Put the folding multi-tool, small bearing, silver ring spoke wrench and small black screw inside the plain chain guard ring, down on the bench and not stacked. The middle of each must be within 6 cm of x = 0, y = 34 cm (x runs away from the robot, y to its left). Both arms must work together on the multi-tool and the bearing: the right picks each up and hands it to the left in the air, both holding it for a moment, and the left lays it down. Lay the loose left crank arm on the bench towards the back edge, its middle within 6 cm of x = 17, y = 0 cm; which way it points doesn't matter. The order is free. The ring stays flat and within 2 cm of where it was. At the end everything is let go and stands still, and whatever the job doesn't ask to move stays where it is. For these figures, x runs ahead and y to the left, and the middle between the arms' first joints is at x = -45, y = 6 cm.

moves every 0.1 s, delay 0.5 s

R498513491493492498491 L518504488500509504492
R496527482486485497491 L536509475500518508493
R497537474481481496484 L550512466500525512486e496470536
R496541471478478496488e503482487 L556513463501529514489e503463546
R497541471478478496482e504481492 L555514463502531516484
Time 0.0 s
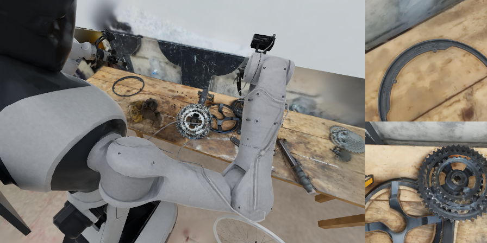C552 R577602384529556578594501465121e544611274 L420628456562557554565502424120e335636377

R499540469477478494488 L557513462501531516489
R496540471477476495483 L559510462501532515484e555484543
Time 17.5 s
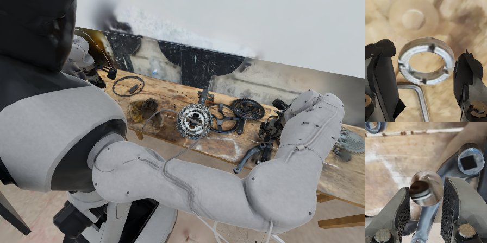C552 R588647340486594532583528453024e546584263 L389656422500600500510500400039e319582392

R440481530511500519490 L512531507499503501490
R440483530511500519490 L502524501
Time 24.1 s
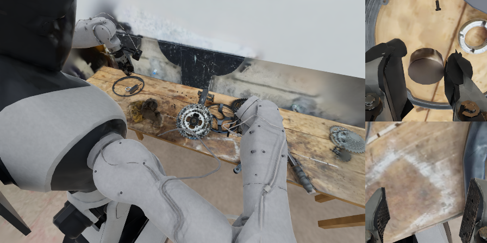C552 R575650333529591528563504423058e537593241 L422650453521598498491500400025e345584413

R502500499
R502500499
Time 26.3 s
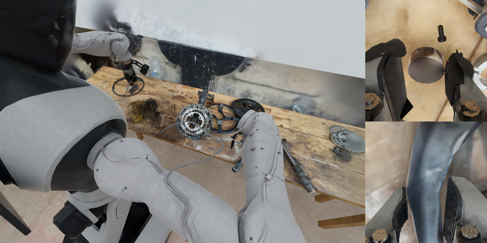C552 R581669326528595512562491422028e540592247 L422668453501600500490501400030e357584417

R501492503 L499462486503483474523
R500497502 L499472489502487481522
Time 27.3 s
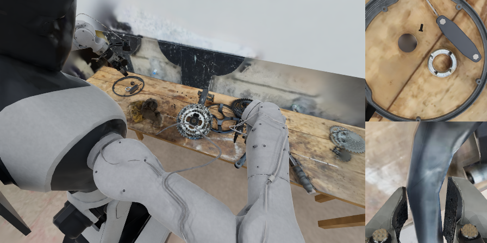C552 R581657326528595511562491422028e540592246 L424640446548586514528501404089e326580399

R493485513500491499490
R485469526500482498490
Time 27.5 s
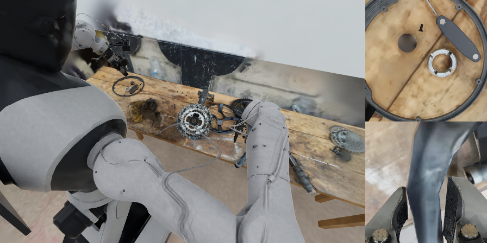C552 R581657326528595511562491422028e540592246 L424640446548586514528501404089e326580399

R479456540501476496490
R476452544501473496490
R472456550502472496490
R470462553502472496490
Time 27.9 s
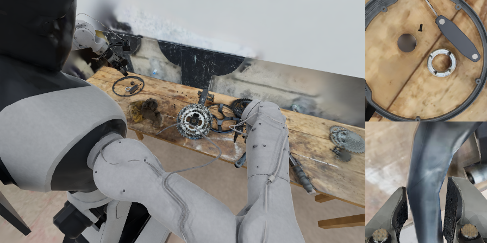C552 R580656327528595512564491423028e540591247 L424639446548587514528501404089e326580399

R468476557501472496490
R467486560501472496490
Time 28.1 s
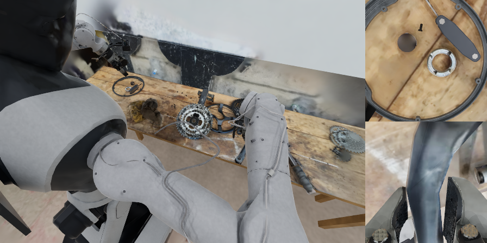C552 R577649333527595516574490434028e541590249 L424639446548587514528501404089e326580399

R464495560500472496490
R464499560500473496490
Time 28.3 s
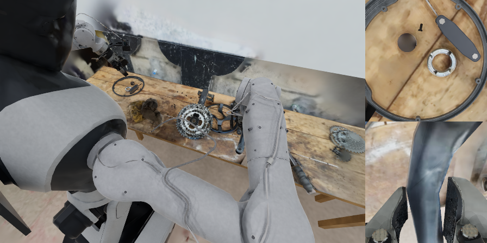C552 R571639343526594522586488451028e543588254 L424639446548587514528501404089e326580399

R463501560500472497490
R464502560500472497490e494484551
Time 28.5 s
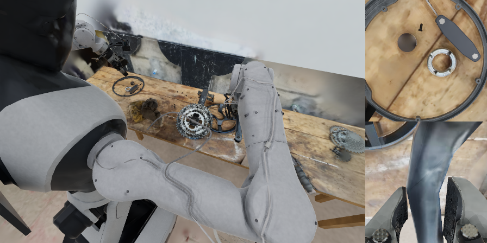C552 R565632354523593528594485470028e545585262 L424639446548587514528501404089e326580399

R464501560500472496490e489484553
R466500559500472495490
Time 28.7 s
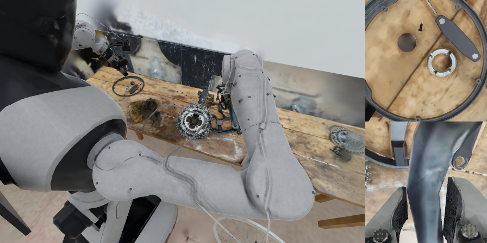C552 R558630367520592533598482490028e547582271 L424639446548587514528501404089e326580399

R465500560500473496490
R465501560500473497490
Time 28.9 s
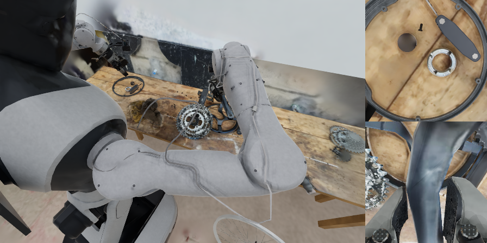C552 R550629380515592537597479511028e547580281 L424639446548587514528501404089e326580399

R464500561501473497490
R465501561501475497490
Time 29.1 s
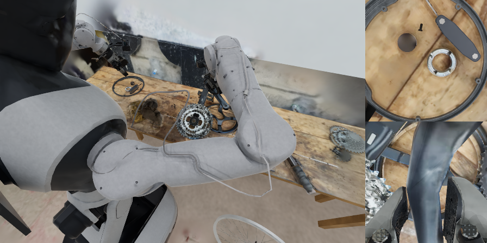C552 R543630392509591540592477532028e546577292 L424639446548587514528501404089e326580399

R469517552500479498490
R474533543500484498490
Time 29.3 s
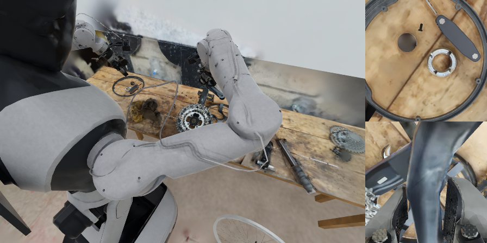C552 R535629405504591541582474551028e543575303 L424639446548587514528501404089e326580399

R488556521499492499490
R496569505
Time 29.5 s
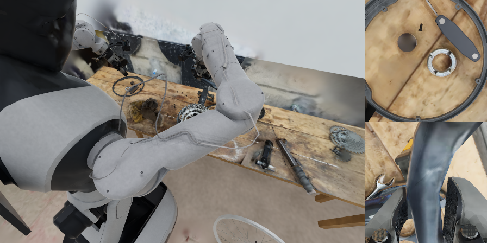C552 R528629417497591542569471567028e537574315 L424639446548587514528501404089e326580399

R502570497
R499562497
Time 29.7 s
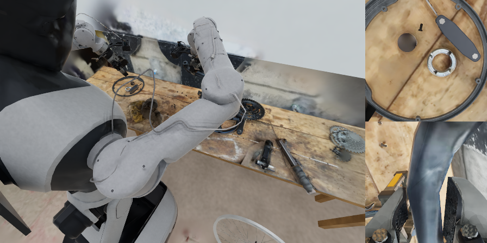C552 R521630430492591541554469578028e529576326 L424639446548587514528501404089e326580399

R499543498
R499529498
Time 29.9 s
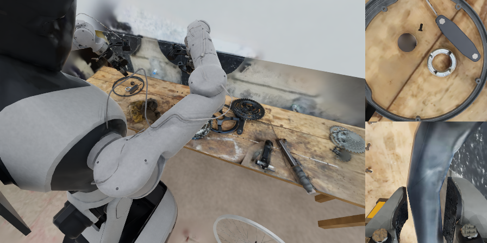C552 R516637438489591541545468583028e523580334 L424639446548587514528501404089e326580399

R500515500
R500509499
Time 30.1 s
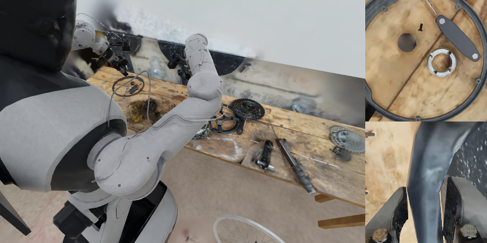C552 R516651438489591541544468584028e522587335 L424639446548587514528501404089e326580399

R500503500500501500516
R500502500500501500516e499494502
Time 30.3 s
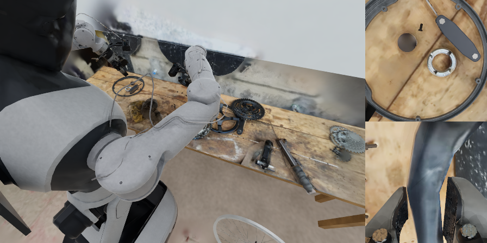C552 R516662438489591540545468584028e522592336 L424639446548587514528501404089e326580399

R499502500500500501513e498492502
R501502499
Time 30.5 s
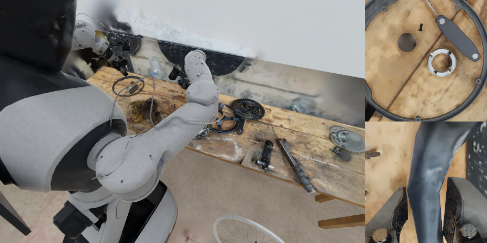C552 R516666438489591540545469584028e521594336 L424639446548587514528501404089e326580399

R501480496501502501506
R497457493502503503505
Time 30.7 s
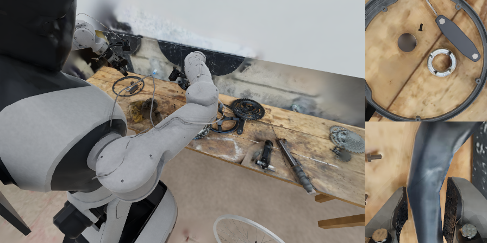C552 R516667438489591540545469584029e521594336 L424639446548587514528501404089e326580399

R496437491509510511532
R496432487514517518530
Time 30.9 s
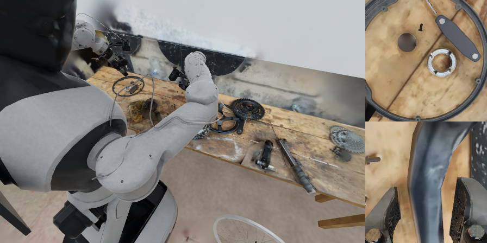C552 R515667438488591541546469583041e521593336 L424639446548587514528501404089e326580399

R500448485511513515531
R497465489507508510517
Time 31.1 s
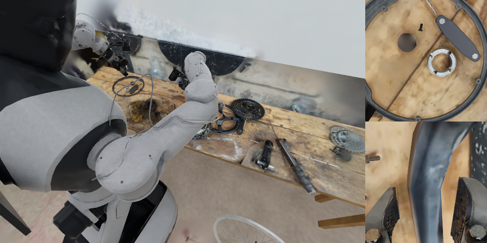C552 R516666438488591540546469583043e522592336 L424639446548587514528501404089e326580399

R496486494503504506509
R498497498
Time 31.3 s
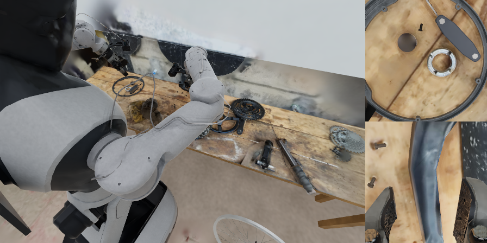C552 R515656436487589544551468580052e526588331 L424639446548587514528501404089e326580399

R498503499
R498503499
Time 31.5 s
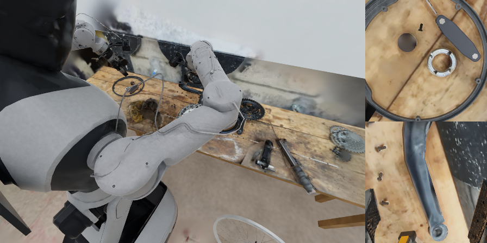C552 R515642434482582555565468569077e534584323 L424639446548587514528501404089e326580399

R498503499
R498503499
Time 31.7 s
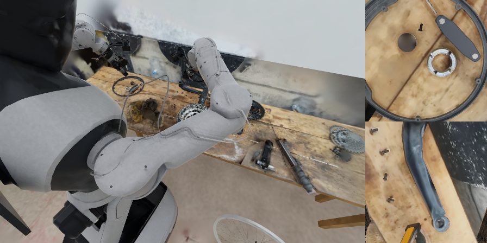C552 R515636432481578559570469565089e537583318 L424639446548587514528501404089e326580399

R499503500
hold
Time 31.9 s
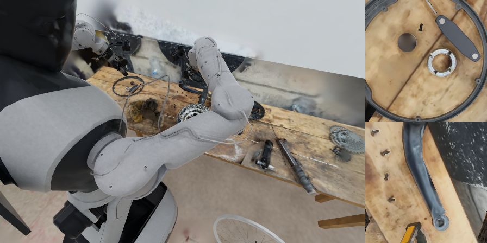C552 R515635432480578559570469564090e537583317 L424639446548587514528501404089e326580399

hold
hold
hold
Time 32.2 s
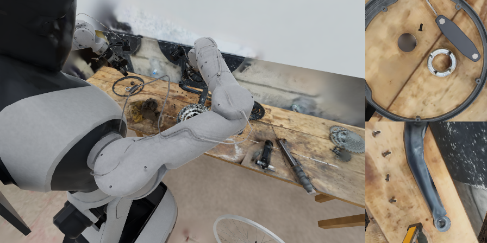C552 R514636432480578559570469564090e537583317 L424639446548587514528501404089e326580399

hold
hold
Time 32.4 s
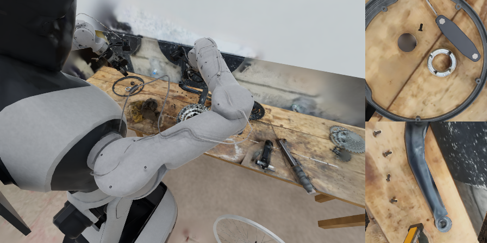C552 R514636432479578559570470564090e537583317 L424639446548587514528501404089e326580399

hold
hold
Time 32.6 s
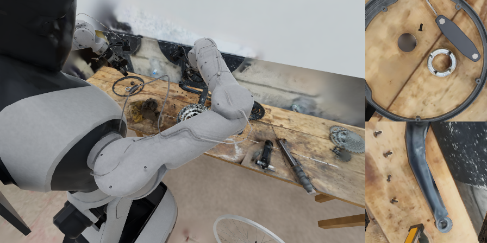C552 R514636432479578559570470564090e537583318 L424639446548587514528501404089e326580399

hold
hold
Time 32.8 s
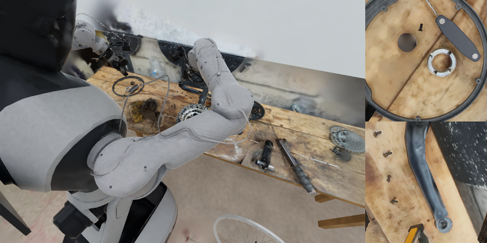C552 R514636432479578559570470564090e537583318 L424639446548587514528501404089e326580399

hold
hold
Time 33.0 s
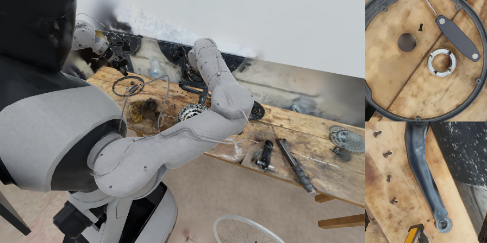C552 R514636432479578559570470564090e537583318 L424639446548587514528501404089e326580399

hold
hold
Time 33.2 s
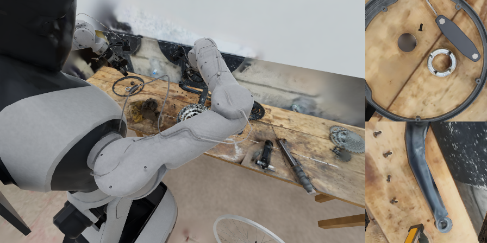C552 R514636432479578559570470564090e537583318 L424639446548587514528501404089e326580399

done
